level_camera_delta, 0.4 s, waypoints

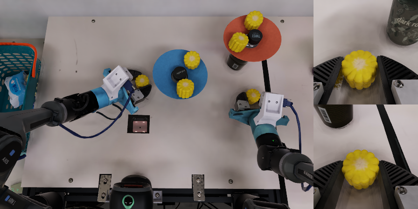R 301 674 213, 11 58 81, 99 0 -13, 42. L -52 672 268, 71 50 50, 58 -1 -82, 42. Camera 841, -1 96 27, 100 1 0

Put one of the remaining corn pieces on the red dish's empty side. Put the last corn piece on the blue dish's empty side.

R502495504501500500458 L503497499501501500458
